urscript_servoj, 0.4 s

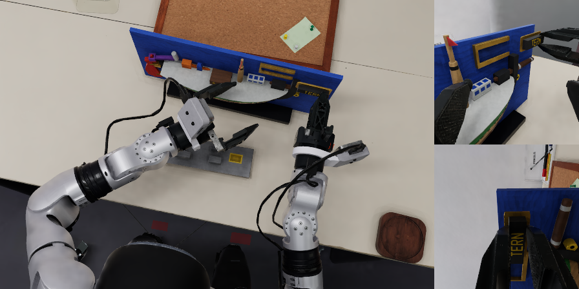R joints -22 -20 6 -15 105 -17 -24, 401 -177 181, 100 -4 0, 1 0 -100, 15. L joints -48 37 -48 -4 -53 4 1, 363 -41 177, 63 -78 -1, -78 -63 0, 81. Camera 82 -54 940, 26 5 -96, 20 -98 0
servoj([-0.3815, -0.3430, 0.1083, -0.2694, 1.8356, -0.3033, -0.4235]) # right
rq_move(209) # right
servoj([-0.8363, 0.6504, -0.8413, -0.0743, -0.9222, 0.0634, 0.0207]) # left
rq_move(3) # left

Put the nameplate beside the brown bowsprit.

servoj([-0.4106, -0.3279, 0.1060, -0.2359, 1.8318, -0.3074, -0.4300]) # right
rq_move(255) # right
servoj([-0.8377, 0.6504, -0.8399, -0.0754, -0.9228, 0.0641, 0.0207]) # left
rq_move(1) # left
